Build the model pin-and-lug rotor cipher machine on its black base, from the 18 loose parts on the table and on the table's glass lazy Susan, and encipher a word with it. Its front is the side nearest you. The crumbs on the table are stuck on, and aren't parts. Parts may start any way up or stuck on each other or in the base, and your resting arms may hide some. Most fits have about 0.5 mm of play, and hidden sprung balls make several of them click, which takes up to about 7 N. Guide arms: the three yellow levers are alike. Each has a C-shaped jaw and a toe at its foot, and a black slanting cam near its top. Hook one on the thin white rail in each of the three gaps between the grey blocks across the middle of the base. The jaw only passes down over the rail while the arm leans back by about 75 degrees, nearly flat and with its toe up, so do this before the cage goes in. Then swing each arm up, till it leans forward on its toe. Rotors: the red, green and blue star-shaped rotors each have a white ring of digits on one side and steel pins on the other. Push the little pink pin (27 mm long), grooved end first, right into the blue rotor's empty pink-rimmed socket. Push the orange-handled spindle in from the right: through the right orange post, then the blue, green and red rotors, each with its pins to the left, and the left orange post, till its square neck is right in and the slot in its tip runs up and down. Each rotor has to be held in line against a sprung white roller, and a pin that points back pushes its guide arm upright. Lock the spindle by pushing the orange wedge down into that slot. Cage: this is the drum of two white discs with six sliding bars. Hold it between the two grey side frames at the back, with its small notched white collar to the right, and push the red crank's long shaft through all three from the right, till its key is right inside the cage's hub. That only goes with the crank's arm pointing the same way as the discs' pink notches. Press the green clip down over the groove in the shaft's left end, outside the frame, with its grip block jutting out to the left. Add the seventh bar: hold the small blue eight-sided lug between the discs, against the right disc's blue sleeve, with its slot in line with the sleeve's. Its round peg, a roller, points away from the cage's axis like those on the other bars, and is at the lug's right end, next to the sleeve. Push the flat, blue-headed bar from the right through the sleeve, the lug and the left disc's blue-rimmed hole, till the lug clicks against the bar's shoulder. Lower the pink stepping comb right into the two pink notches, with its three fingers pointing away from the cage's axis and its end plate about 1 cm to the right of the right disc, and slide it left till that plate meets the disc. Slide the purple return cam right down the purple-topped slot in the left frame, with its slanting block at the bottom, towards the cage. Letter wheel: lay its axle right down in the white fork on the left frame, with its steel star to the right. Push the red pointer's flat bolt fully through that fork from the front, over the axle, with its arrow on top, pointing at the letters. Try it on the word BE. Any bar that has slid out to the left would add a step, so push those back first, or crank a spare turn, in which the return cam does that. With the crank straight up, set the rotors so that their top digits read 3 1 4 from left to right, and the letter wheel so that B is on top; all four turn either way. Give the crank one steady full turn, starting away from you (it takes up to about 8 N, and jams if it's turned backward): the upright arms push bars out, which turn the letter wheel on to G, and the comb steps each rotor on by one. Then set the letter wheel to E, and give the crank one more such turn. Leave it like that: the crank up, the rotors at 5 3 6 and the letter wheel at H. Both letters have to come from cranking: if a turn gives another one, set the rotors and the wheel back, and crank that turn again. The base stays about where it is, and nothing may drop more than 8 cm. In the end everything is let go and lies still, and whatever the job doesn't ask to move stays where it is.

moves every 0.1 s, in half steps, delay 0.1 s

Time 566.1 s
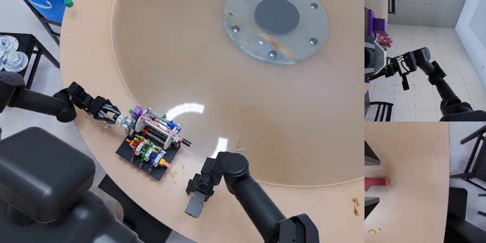C573 R518738248485594468409500542045e559637214 L441708318584474452450500413026e351669322

L500506500
L500506500
L500508500
L500510500
L502508499
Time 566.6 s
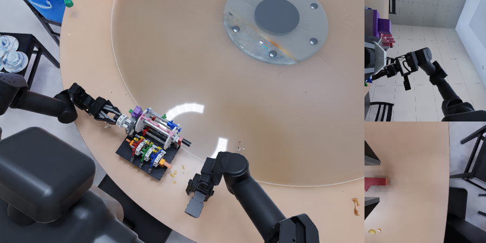C573 R518738248485594468409500542045e559637214 L441710318584474452450500413026e352671321

L502506499
L500504500
L498504501
L500504500
L500504500
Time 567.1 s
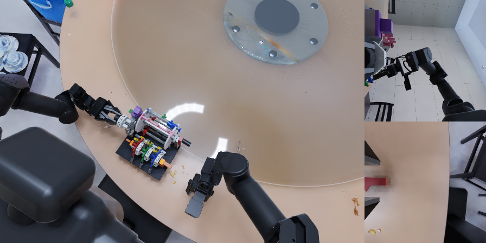C573 R518738248485594468409500542045e559638214 L442710318584474452450501413026e353672321

L500504500
L500504500
L500504500
L500504500
L500504500
L500504500
L500504500
L500504500
L500504500
L500504500
L500504500
R496520493500500500495 L500504500
R494534488500500500495 L500504500
R491536482 L500504500
R493530486 L500504500
R494524489 L500504500
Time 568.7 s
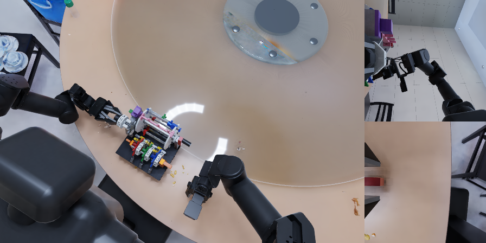C573 R517744246485594468409500542041e559639214 L442710318584474452450501413026e353672321

R495520491 L500504500
R496516493 L500504500
R496514493 L500504500
R497512495 L500504500
R497512495 L500504500
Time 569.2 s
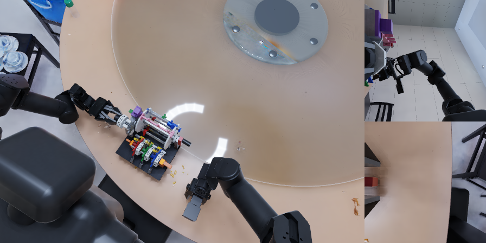C573 R516748244485594468409500542041e558641215 L442710318584474452450501413026e353672321

R496512497 L500504500
R495512496 L500504500
R498508496 L500504500
R498504496501502502460 L500504500
R499502498501502502460 L500504500
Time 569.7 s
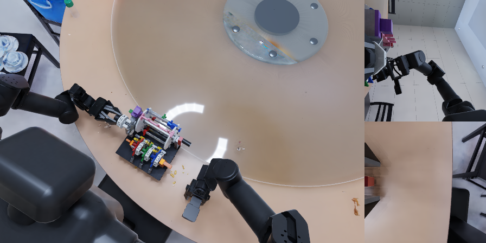C573 R516750244485594468410500543030e558642216 L442710318584474452450501413026e353672321

R499500498500500500470 L500504500
R498500501500500500486 L500504500
R500500500500500500486 L500504500
R500500500498500501486 L500504500
L500504500
L500504500
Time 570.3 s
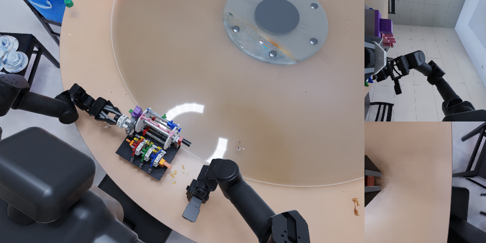C573 R516750244484593468410500543014e558642215 L442710318584474452450501413026e353672321

L500504500
L500504500
L500504500
L500504500
L500504500
L500504500
L500504500
L500504500
L500504500
L500504500
L500504500
R500492500 L500504500
R500484500 L500504500
R498460501 L500504500
R498440501 L500504500
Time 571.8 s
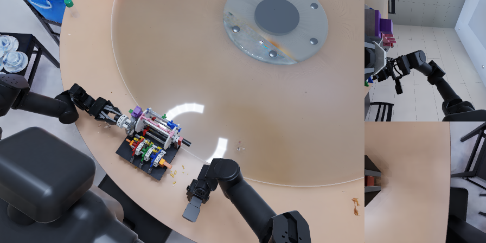C573 R516747243485593467410500543014e558641214 L442710318584474452450501413026e353672321

R500458504 L500504500
R499486507 L500504500
R499498503 L500504500
L500504500
L500504500
L500504500
L500504500
L500504500
L500504500
L500504500
L500504500
L500504500
L500504500
R480462510502500499490 L500504500
R462424522504502498490 L500504500
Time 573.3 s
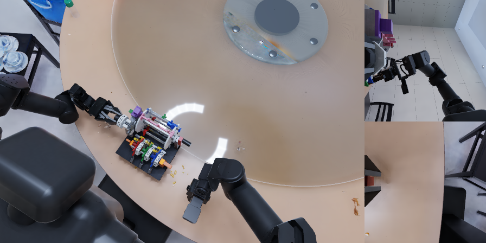C573 R515739244485593467410500543014e559638212 L442710318584474452450501413026e353672321

R444414536506502499490 L500504500
R436420538 L500504500
R428430540504500500490 L500504500
R424436544 L500504500
R430448539504500498490 L500504500
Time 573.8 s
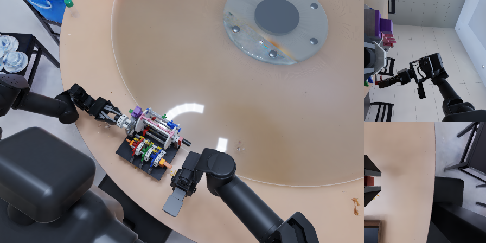C573 R498720253485594470411500545014e559634215 L442710318584474452450501413026e353672321

R439460534 L500504500
R444466527502500499490 L500504500
R443468529 L500504500
R442470532503500501490e490486568 L500504500
R442472532e488486572 L500504500
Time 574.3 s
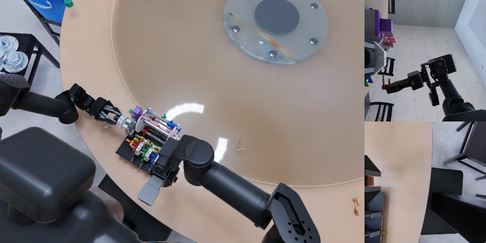C573 R483710261485595472411499546014e558634230 L442710318584474452450501413026e353672321

R442474532504500498490 L500504500
R439476534 L500504500
R441476533502500499490 L500504500
R441480535 L500504500
R440482536502502499490 L500504500
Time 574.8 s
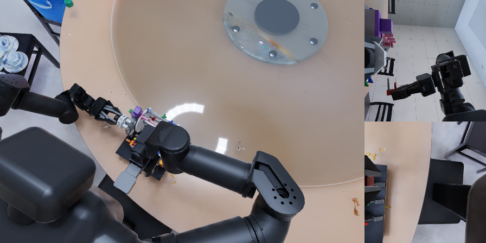C573 R468704269485595474412499547014e552632248 L442710318584474452450501413026e353672321

R440484536 L500504500
R438488537504502498490 L500504500
R438490541 L500504500
R439492538 L500504500
R442498541502502499490e447496559 L500504500
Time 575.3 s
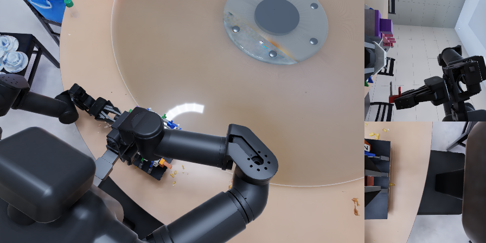C573 R451701280486596476413499549014e540633265 L442710318584474452450501413026e353672321

R445502542e447496554 L500504500
R453504540504502498490 L500504500
R466504529 L500504500
R477508525 L500504500
R485512528 L500504500
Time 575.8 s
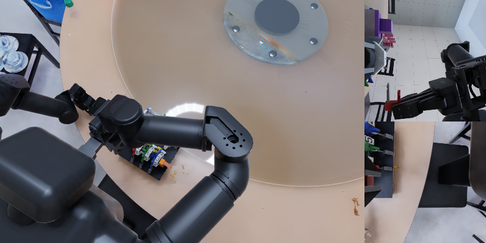C573 R443702287486597478413499549014e531633274 L442710318584474452450501413026e353672321

R488512524 L500504500
R490510519 L500504500
R492510515 L500504500
R495508512502502499490e492518502 L500504500
R496508509e494520501 L500504500
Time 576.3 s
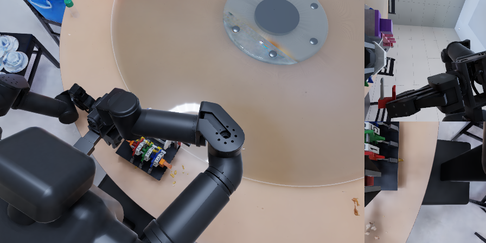C573 R441704293487597479413499550014e528635276 L442710318584474452450501413026e353672321

R492506506 L500504500
R494504510 L500504500
R496504509 L500504500
R497504506 L500504500
R497502504 L500504500
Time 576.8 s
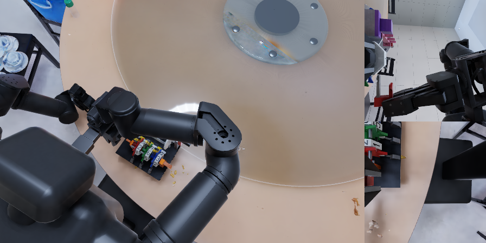C573 R440705294486597479414498550014e527637276 L442710318584474452450501413026e353672321

L500504500
Re497510499 L500504500
Re497510499 L500504500
L500504500
L500504500
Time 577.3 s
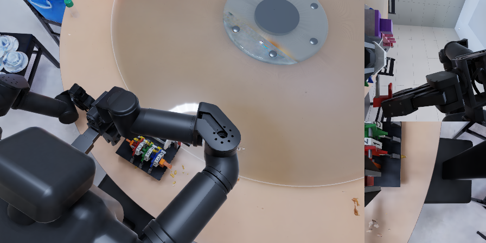C573 R440705295486597479414499550014e527638276 L442710318584474452450501413026e353672321

L500504500
L500504500
L500504500
L500504500
L500504500
L500504500
L500504500
R504502503499500498490 L500504500
R505502506 L500504500
R506502508498498496490 L500504500
R505502506 L500504500
L500504500
